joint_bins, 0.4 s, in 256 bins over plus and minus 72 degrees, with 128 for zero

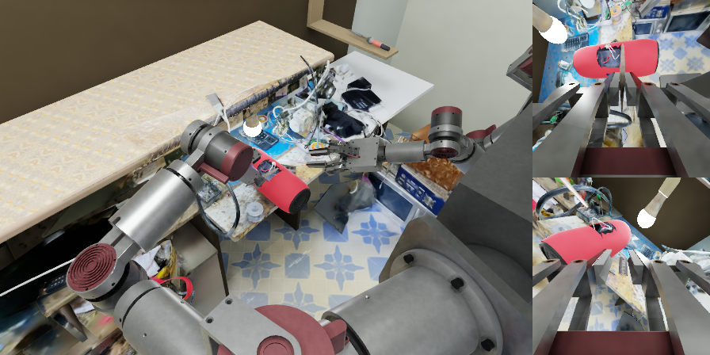R joints 112 -87 -118 -118 -11 78 -1, 419 -119 143, 83 29 -47, 51 -75 42, 25. L joints 11 67 -19 -90 -75 65 13, 453 68 173, 18 -54 -82, -98 -1 -20, 8. Camera -15 476 845, 50 -46 -73, -68 -73 0

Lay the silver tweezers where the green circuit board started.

111 118 112 166 54 98 211 78 151 95 114 115 122 115 130 0
